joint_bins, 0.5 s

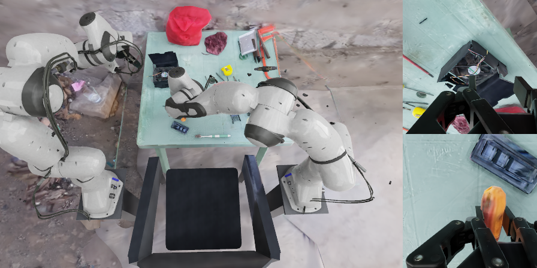R joints 81 45 -27 -96 26 133 41, 364 91 34, -1 -1 -100, 0 100 -1, 30. L joints -3 -2 -10 -134 -21 148 46, 551 320 232, 24 -24 -94, 70 72 -1, 55. Camera -287 9 1135, 44 -1 -90, -2 -100 0

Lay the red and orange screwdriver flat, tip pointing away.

127 131 130 129 129 131 128 0 128 128 128 128 128 128 128 156
